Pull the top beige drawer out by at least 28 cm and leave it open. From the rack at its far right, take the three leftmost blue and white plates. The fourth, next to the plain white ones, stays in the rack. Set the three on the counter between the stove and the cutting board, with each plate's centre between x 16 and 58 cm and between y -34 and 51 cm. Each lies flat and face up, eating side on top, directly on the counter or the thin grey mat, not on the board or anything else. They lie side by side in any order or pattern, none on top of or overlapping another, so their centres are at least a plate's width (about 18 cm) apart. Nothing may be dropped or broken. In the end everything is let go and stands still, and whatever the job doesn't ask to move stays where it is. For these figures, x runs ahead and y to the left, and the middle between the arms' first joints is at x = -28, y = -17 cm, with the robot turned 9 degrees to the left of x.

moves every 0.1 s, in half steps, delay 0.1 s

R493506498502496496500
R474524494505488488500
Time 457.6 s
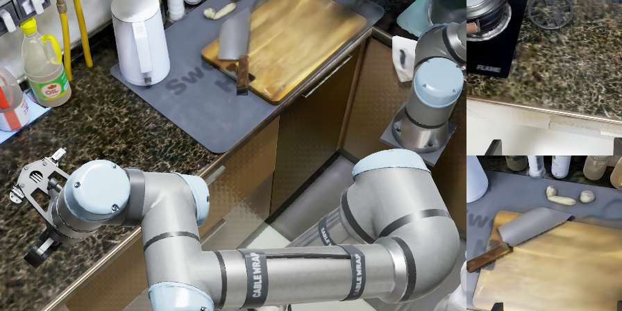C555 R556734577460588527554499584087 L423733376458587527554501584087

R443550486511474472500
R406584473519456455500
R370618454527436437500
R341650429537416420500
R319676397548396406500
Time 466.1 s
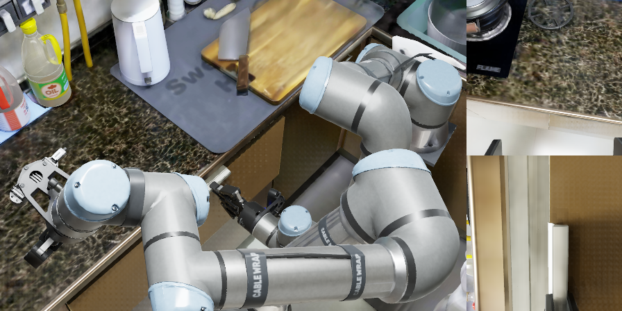C555 R483853479426500567500600500013 L423733376458587527554501584087

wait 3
R505496496
R508496493
R515496487
R523496480
R500500500
hold
R488500510
R480500517
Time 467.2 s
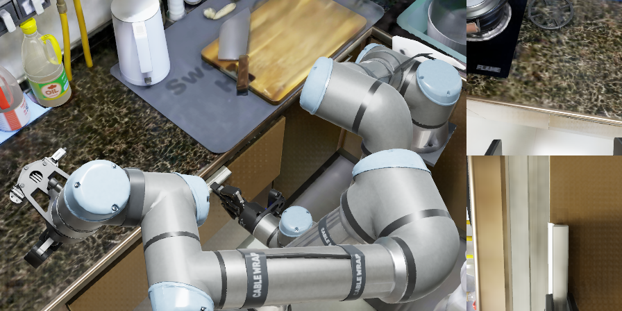C555 R484853479426500567500600500013 L423733376458587527554501584087

R474500522
R471500525
R467500532
R467500532
R468500530
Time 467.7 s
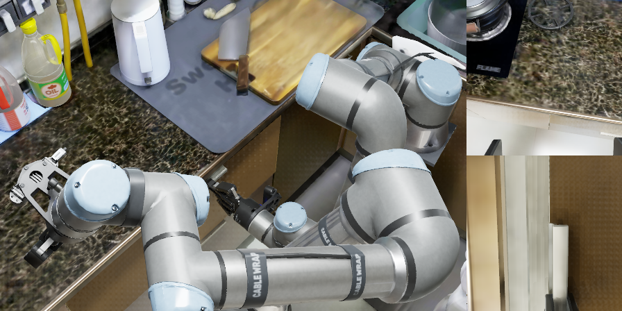C555 R480853482426500568500600500013 L423733376458587527554501584087

R468500527
R473500526
R465500533
R467500532
R468500530
R470500529
R470500529
R472500529
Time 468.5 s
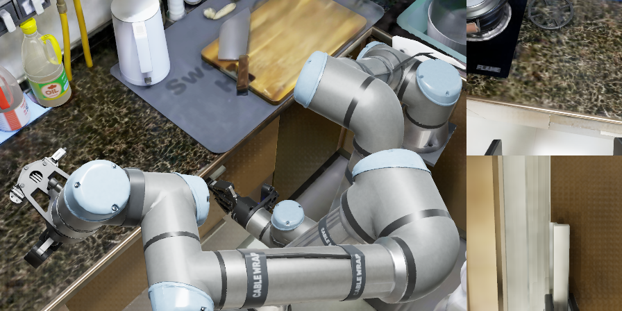C555 R479853483426500567500600500013 L423733376458587527554501584087

R471500530
R471500528
R472500529
R472500529
R472500529
R472500529
R472502529
R500500500
hold
R502500499
R495494504
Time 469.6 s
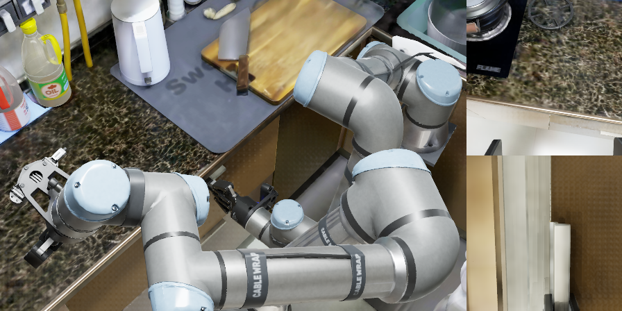C555 R479852483426500567500600500014 L423733376458587527554501584087

R492494507
R491494508
R492494507
R492494507
R495494504
R495494504
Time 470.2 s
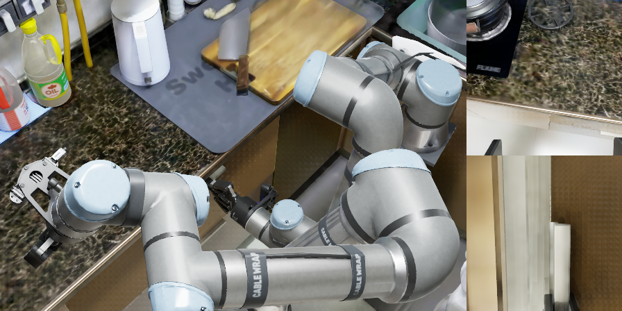C555 R479852483426500567500600500014 L423733376458587527554501584087

R495494504
R495494504500500500514
R495494504500500500507
R495492504500500500507
R495494504500500500507
R500500500
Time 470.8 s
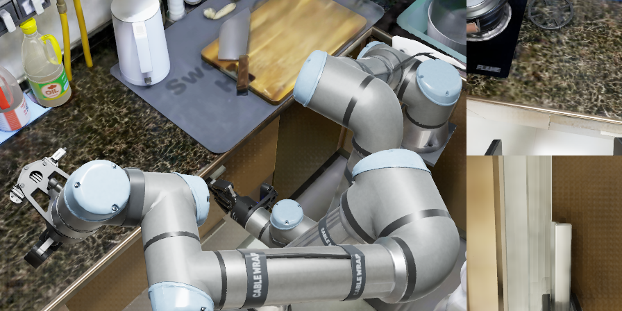C555 R479852483426500567500600500021 L423733376458587527554501584087

hold
R505502496
R505502496
R506504495
R509506492
R511506491
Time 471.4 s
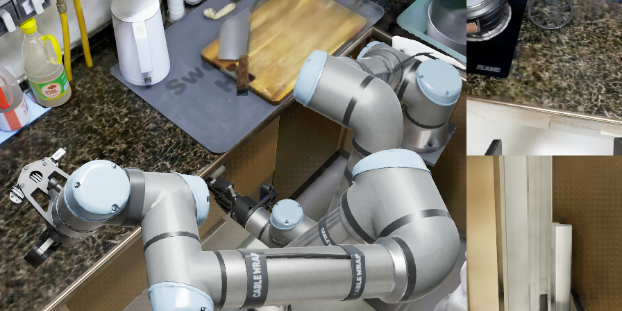C555 R479852483426500567500600500021 L423733376458587527554501584087

R511506491
R509506492500502500495
R506506495500502500495
R505506496500500500492
R503506497
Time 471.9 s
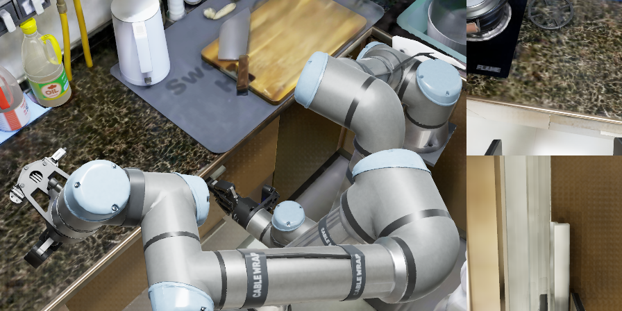C555 R480852482426500568500600500020 L423733376458587527554501584087

R502504499500500500493
R502504499500500500495
R502504499500500500495
R502504499500500500495
R502504499500500500491
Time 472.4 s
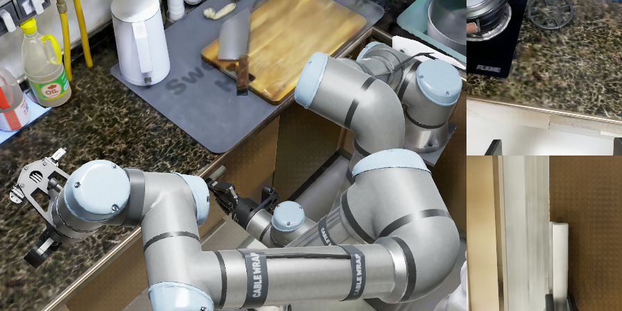C555 R480853482426500568500600500013 L423733376458587527554501584087

R503502497500500500491
R505502496500500500491
R506502495
R508502493
R509502492
R511502491
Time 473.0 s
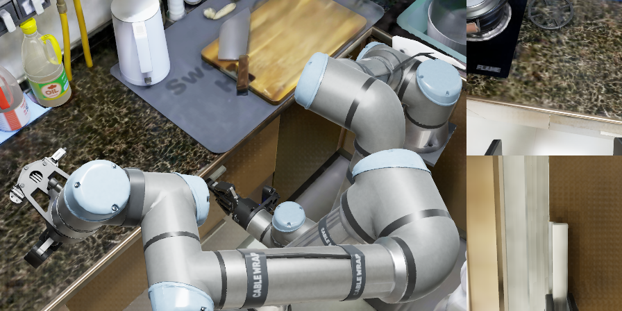C555 R480853482426500568500600500012 L423733376458587527554501584087

R514502488
R517502486
R518502484
R521502482
R523502480
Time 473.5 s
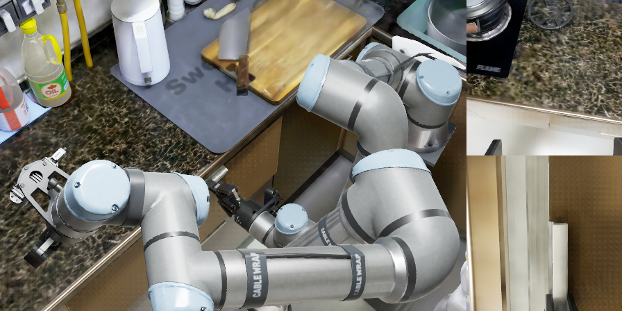C555 R482853481426500568500600500012 L423733376458587527554501584087

R526502478
R527502476
R530502474
R532502473
R535502470
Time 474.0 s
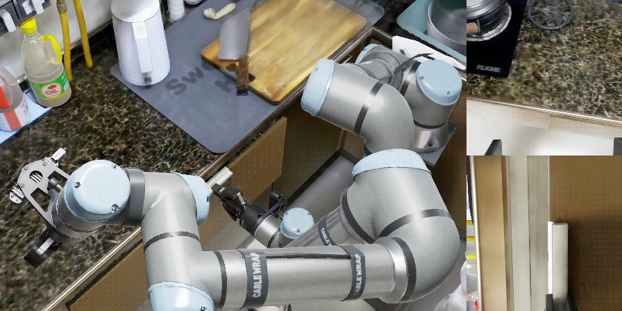C555 R485853477426500568500600500012 L423733376458587527554501584087

R536502469
R538502467
R538502467
R539502466
R539502466
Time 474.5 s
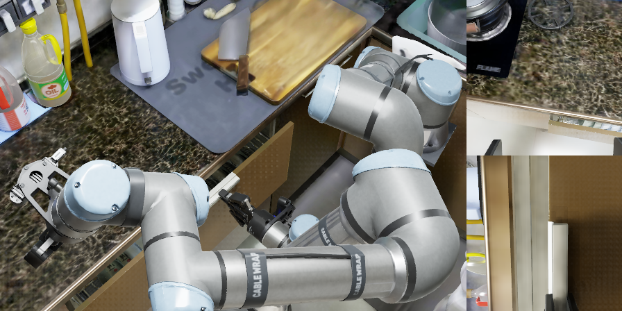C555 R490853473426500568500600500012 L423733376458587527554501584087

R539502466
R536502469
R536502469
R536502469
R538502467
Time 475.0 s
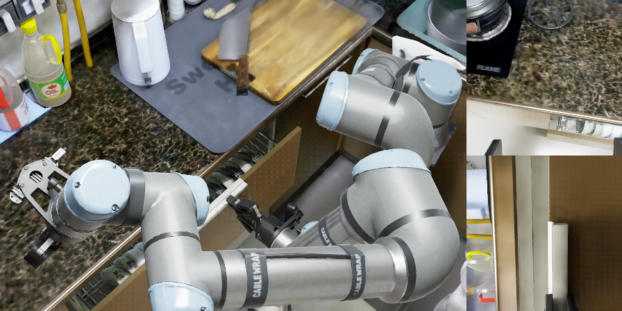C555 R495853468426500568500600500012 L423733376458587527554501584087

R539502466
R539502466
R539502466
R539502466
R536502469
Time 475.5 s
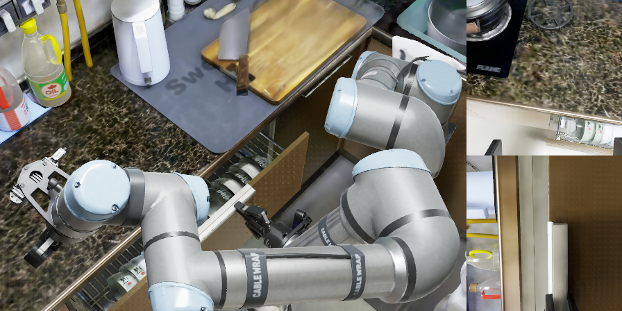C555 R501853463426500568500600500012 L423733376458587527554501584087

R538502467
R538502467
R538502467
R539502466
R539502466
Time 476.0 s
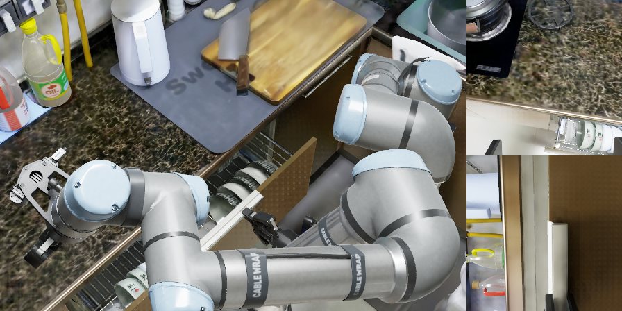C555 R506853458426500568500600500012 L423733376458587527554501584087

R539502466
R539502466
R536502469
R536502469
R536502469
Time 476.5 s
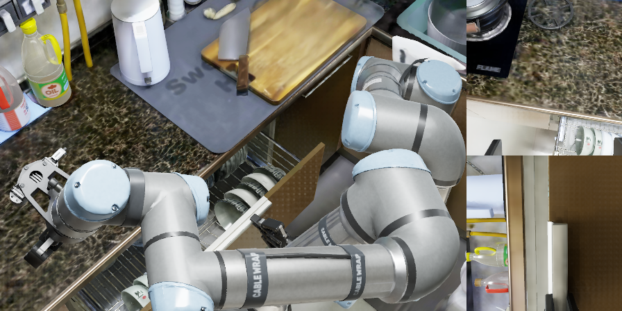C555 R511853453426500568500600500012 L423733376458587527554501584087

R538502467
R539502466
R539502466
R538502467
R538502467
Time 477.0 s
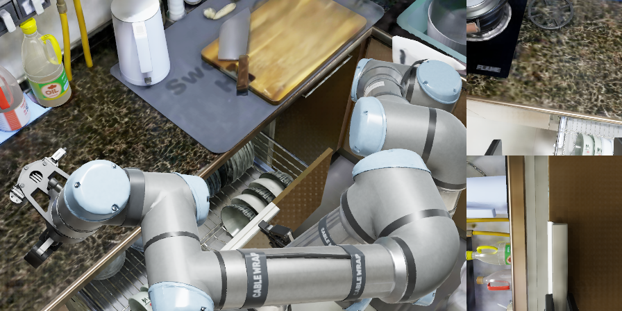C555 R517853448426500568500600500012 L423733376458587527554501584087

R538502467
R538502467
R539502466
R539502466
R539502466
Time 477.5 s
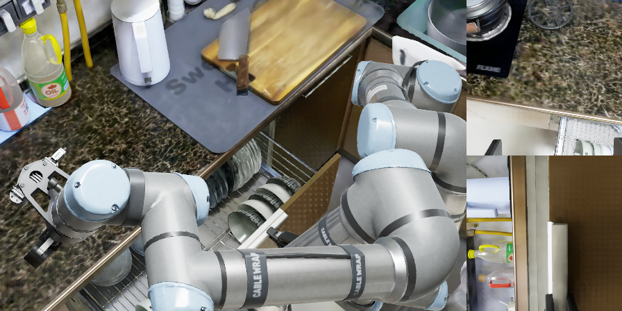C555 R522853444426500568500600500012 L423733376458587527554501584087

R539502466
R536502469
R536502469
R538502467
R538502467
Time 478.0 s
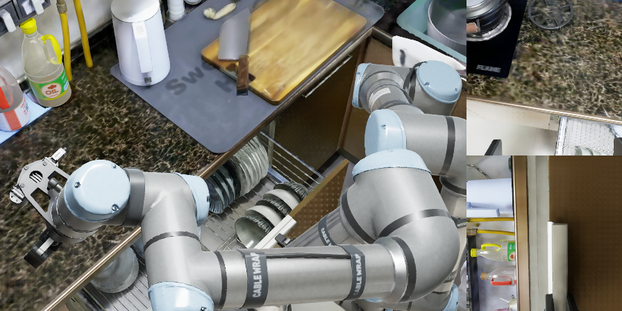C555 R527853439426500568500600500012 L423733376458587527554501584087

R539502466
R539500466
R539500466
R539500466
R536500469
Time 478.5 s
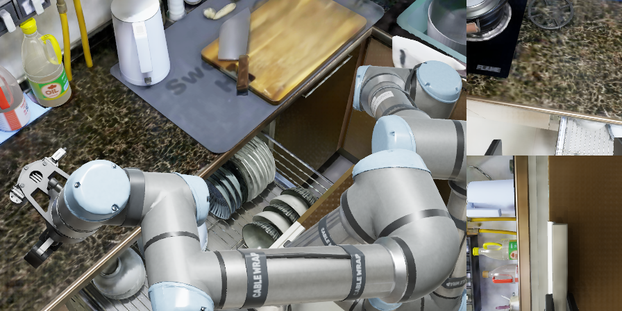C555 R532853434426500568500600499012 L423733376458587527554501584087

R536500469
R538500467
R538500467
R539500466
R539500466
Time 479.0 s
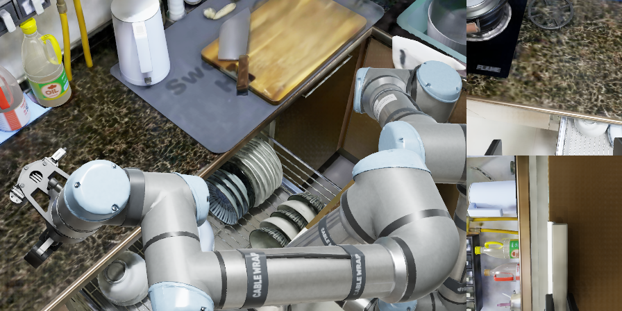C555 R538853429427500568500600499012 L423733376458587527554501584087

R539500466
R539500466
R536500469
R533500471
R529500475
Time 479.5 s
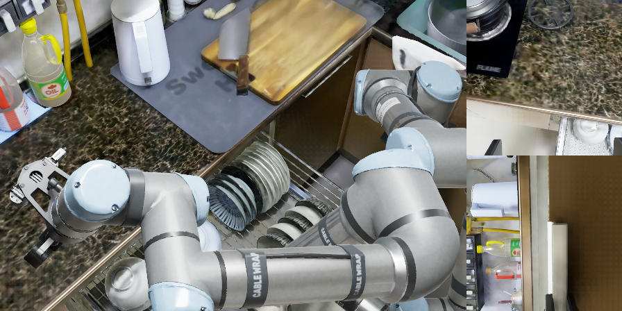C555 R543853424427500568500600499012 L423733376458587527554501584087

R526500481503500500517
R521500485503500500517
R521500485503500500517
R521500485500500500517
R524502479500500500511
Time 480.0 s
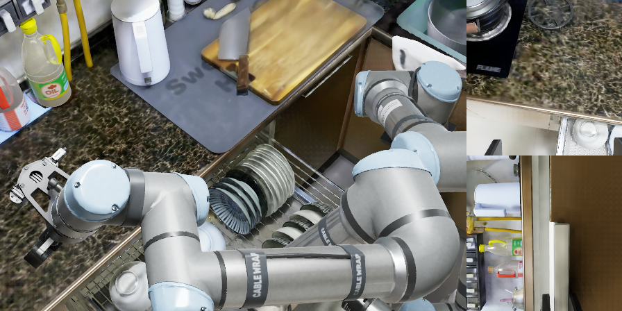C555 R546853421427500568500600500024 L423733376458587527554501584087

R527502476
R529498475499500498500
R530492474496500498500
R527484479489500494500
R522474483482502492500
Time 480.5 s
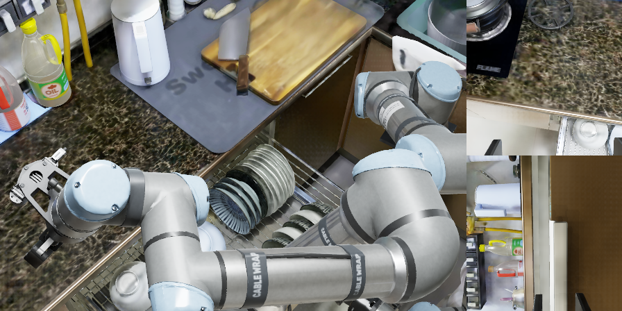C555 R550852418427501568500600499029 L423733376458587527554501584087

R515466487474502488492
R510462494468504485492
R503460497463504482492
R498460501459506480490
R491462508455506478500
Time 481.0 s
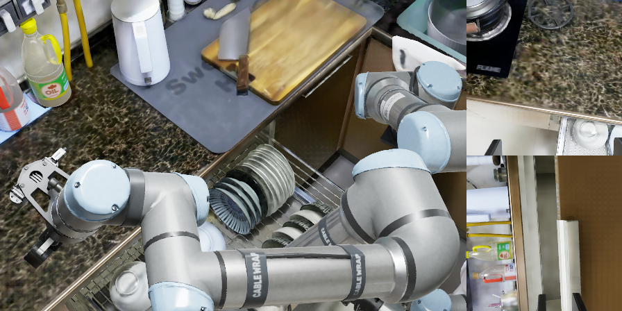C555 R552847416428515568507599486022 L423733376458587527554501584087

R487464509452506475500
R482466513449506475500
R481468514449506475500
R479470515449506475500
R479470515451508477500
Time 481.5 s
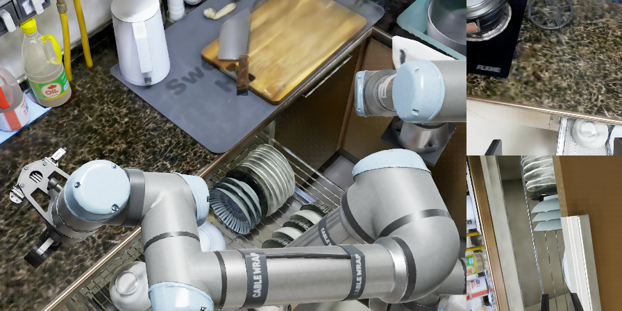C555 R550842418434540564518591461019 L423733376458587527554501584087

R476472515452506475500
R475472517453506477500
R475474517453506477500
R473476518455506478500
R481482514466504482500
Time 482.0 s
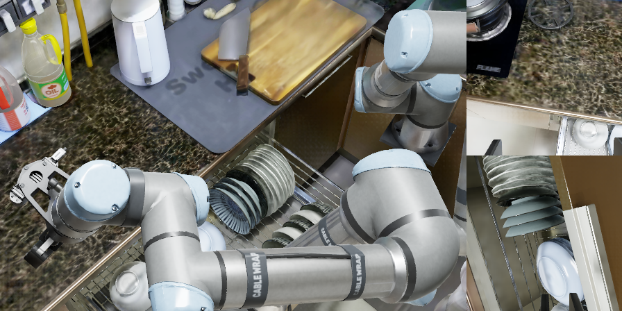C555 R546838420443562553526575440019 L423733376458587527554501584087

R487488509477504488500
R494494505486502493500
R497498503495500497500
hold
hold
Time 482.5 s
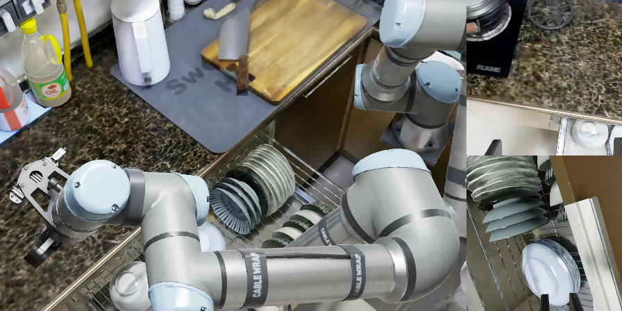C555 R544836422447572546529566431019 L423733376458587527554501584087

R490506506497506500500
R454518524493526501500
R405538553487554503500
R353560590481584506500
R306582633475610508500
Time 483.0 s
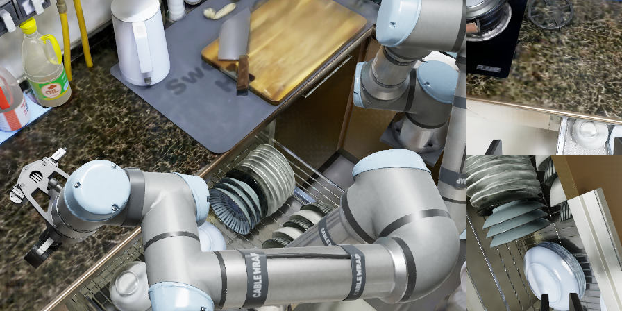C555 R538837424452573549522564426019 L423733376458587527554501584087

R338570616480592507500
R323582647479604510500
R319590673479610513500
R358574644485588510500
R359578661486592512500
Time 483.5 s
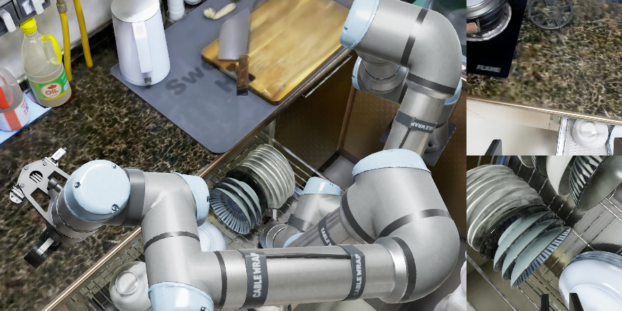C555 R512848444478577559477555420019 L423733376458587527554501584087

R378574658489586512500
R399564637491572511500
R430548600494552508500
R459532562495532504500
R479518534497516503500
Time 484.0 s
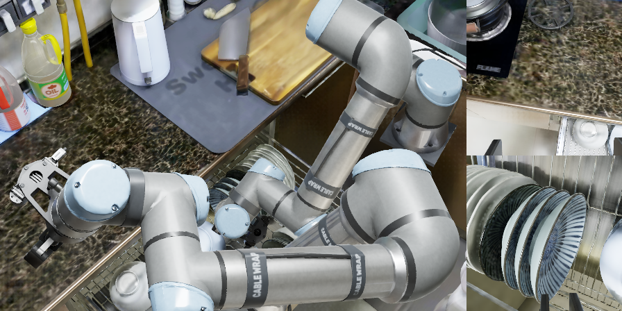C555 R494858465498580560444548433019 L423733376458587527554501584087

R492510515498508501500
R497506505
R500506503
R500504500
R500504500
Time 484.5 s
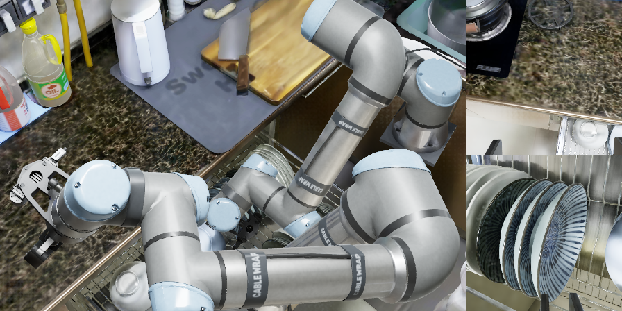C555 R493859469500581559440547435019 L423733376458587527554501584087

R502504499
R502504499
R502504499
R502504499
R502504499
R502504499
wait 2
R505506506506512489500
R510512512511522480500
R516516518515534471500
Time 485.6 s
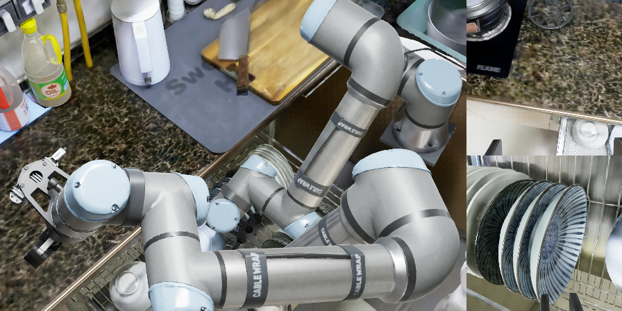C555 R493860469502580560440548437019 L423733376458587527554501584087

R519520526518540466500
R521522527518542463500
R521524530518542463500
R521526530515532471500
R519528531510522481500
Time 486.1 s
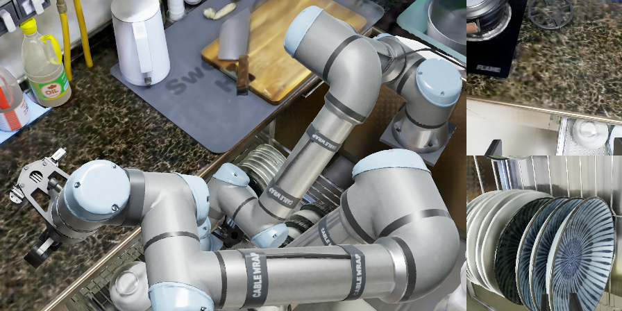C555 R496864472527573563438563453019 L423733376458587527554501584087

R519528531506512489500
R519530531503506495500
R516530528503504497494
R515530529502502499494
R514528528500502500494
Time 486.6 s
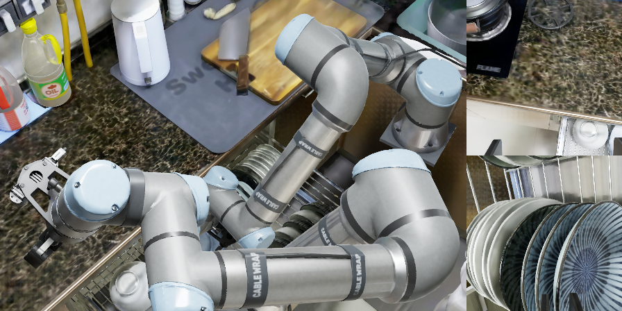C555 R498868476536568564439569460019 L423733376458587527554501584087

R512526526
R510522523
R510518521
R507512515
R505508512
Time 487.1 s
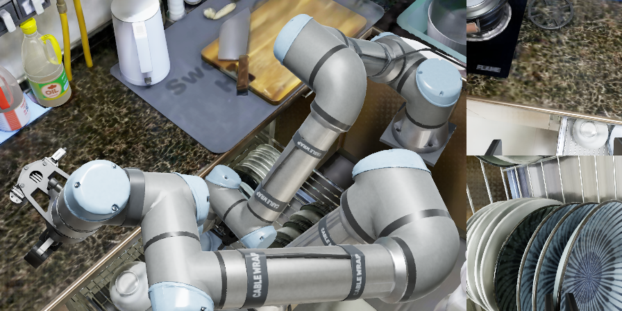C555 R500872479536569563439569460013 L423733376458587527554501584087

R502504509502500499494
R501502507502500499494
R501500504502500499486
R500500503500500500486
R498498501500500500491
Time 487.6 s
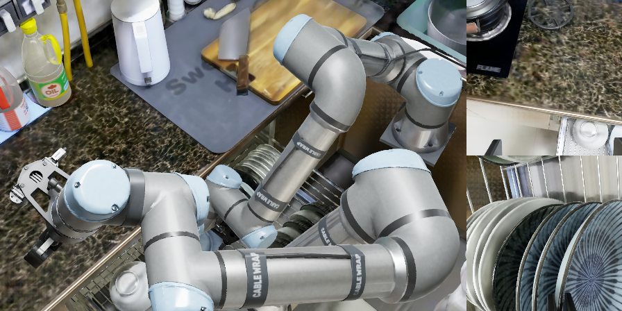C555 R501873480537568563439569461008 L423733376458587527554501584087

R497498500500500500492
R493488495505500496493
R489478491509500492493
R487470485514500488493
R484464482515498487493
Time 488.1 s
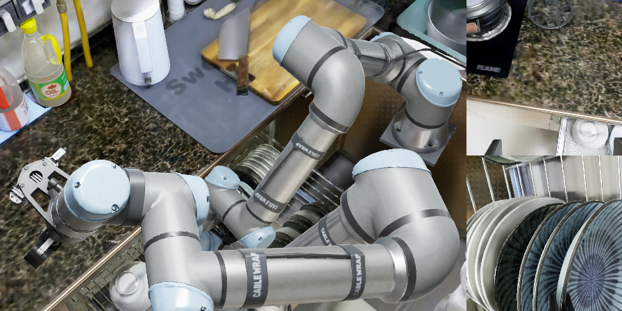C555 R500872480538567564440571462007 L423733376458587527554501584087

R485460476514498488493
R485460476511498491493
R488458474506500495493
R489460472
R495458473
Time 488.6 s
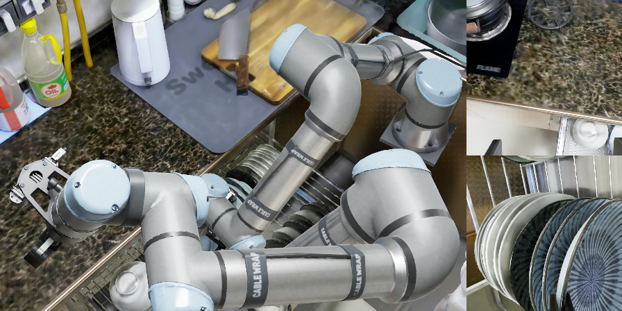C555 R498867477541560569445576466007 L423733376458587527554501584087

R501458473
R507456475497500503493
R512454474494500505493
R515454474492500507493
R519456476491500508493
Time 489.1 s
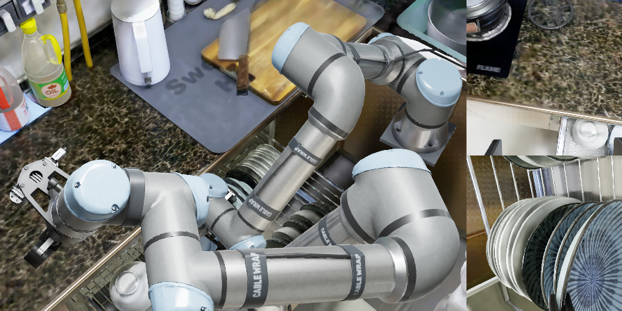C555 R498861473541560568444576466007 L423733376458587527554501584087

R519458476491500508493
R520458475492500507493
R522458476494500505493
R522458476495500504493
R523458478495500504493
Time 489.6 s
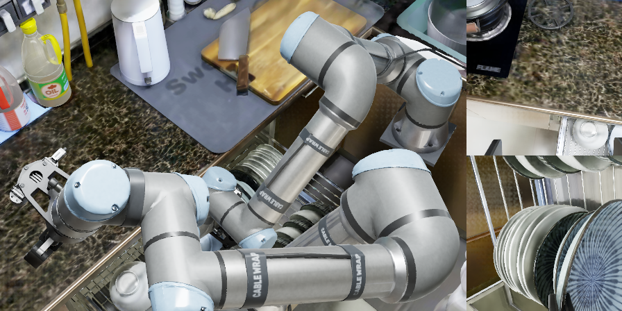C555 R501856470539564566442573463007 L423733376458587527554501584087

R523458478494500505493
R521458479492500507493
R521458479491500508493
R521456479489500512493
R521456479488500513493
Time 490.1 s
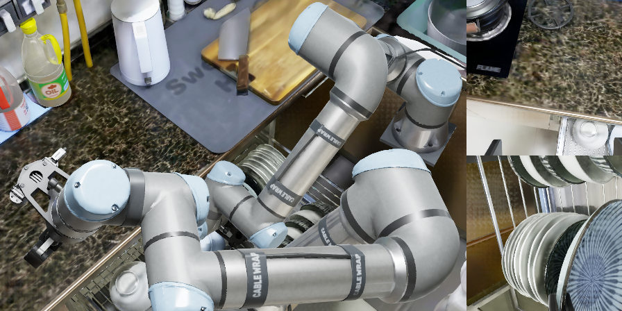C555 R505850467537567564440570461007 L423733376458587527554501584087

R520456480485500516493
R518454481480500517493
R514454483476502521493
R513452484474502525493
R511452485470506529493
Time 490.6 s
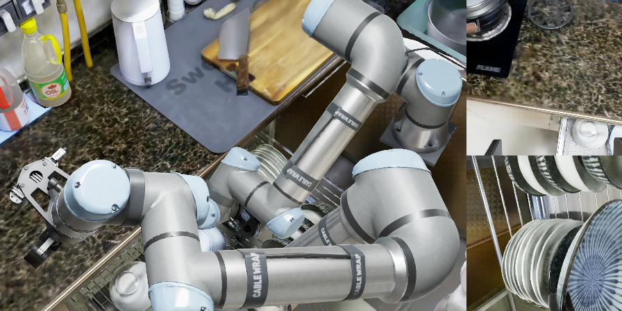C555 R508844465532575558435562456007 L423733376458587527554501584087

R511452485466506534493
R508452485462508538493
R508452485459510541493
R507454483456512544493
R508458482456514546493
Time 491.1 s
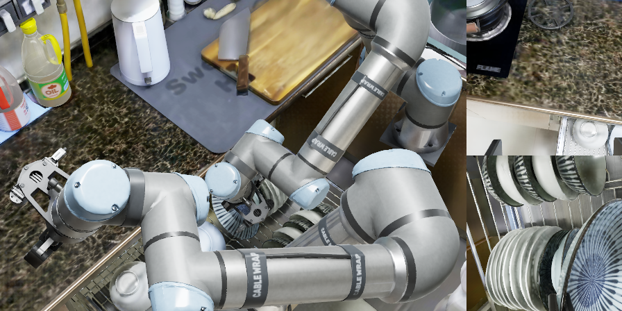C555 R509838463519588543424541449007 L423733376458587527554501584087

R506462479457518548493
R504464478458520549493
R503468476458524549493
R500470476459526551493
R498470476461526550493
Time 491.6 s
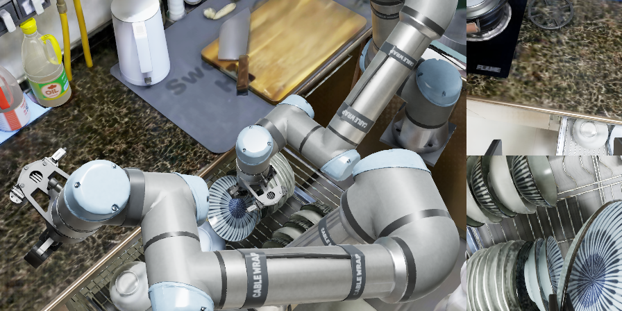C555 R510833460499598521413509452007 L423733376458587527554501584087

R496470477462528551493
R493470477465530551493
R490468477467532550493
R488466476469534550493
R488466476471534552493
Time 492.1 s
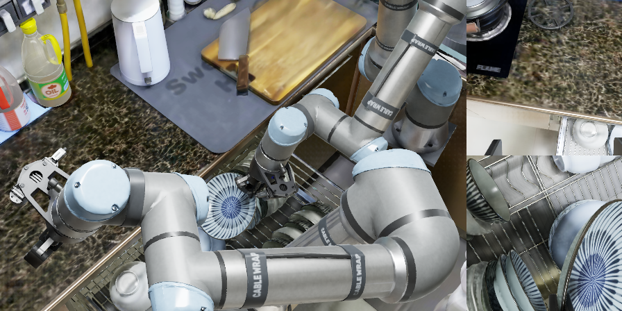C555 R509829457475597505408478467007 L423733376458587527554501584087

R485464476474536552493
R482464476476538552493
R481464474481540551493
R478464474482542550493
R476466473485544547493
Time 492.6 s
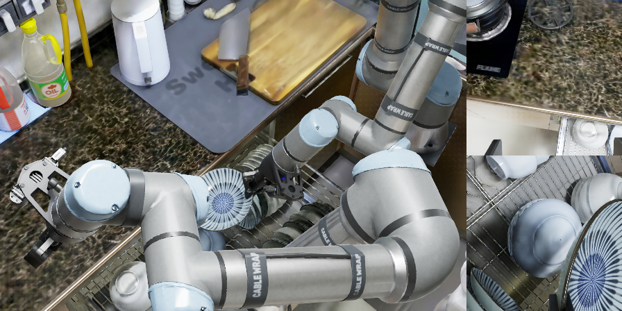C555 R507825453450587501414451488007 L423733376458587527554501584087

R474466473488546547493
R480474477490536535493
R487480485494524524493
R492488491496514514493
R495492494498506507493
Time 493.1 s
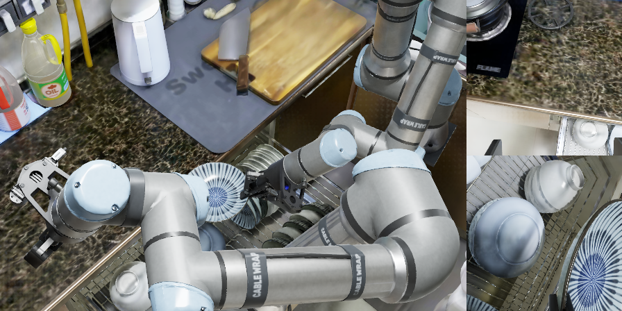C555 R504821450435575508425434508007 L423733376458587527554501584087

R497494497
R499496496
R500496497
R500496497
R500496497
R499496498
R499496498
R499496498
R499496498
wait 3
R492498494
R467496481
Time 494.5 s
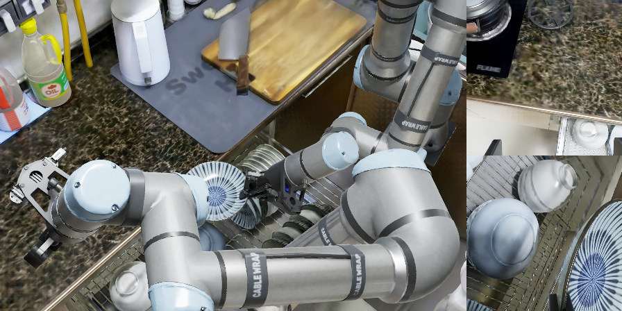C555 R503820449433574509427432510007 L423733376458587527554501584087

R429496461
R383498445
R335498431
R293502428
R255506437
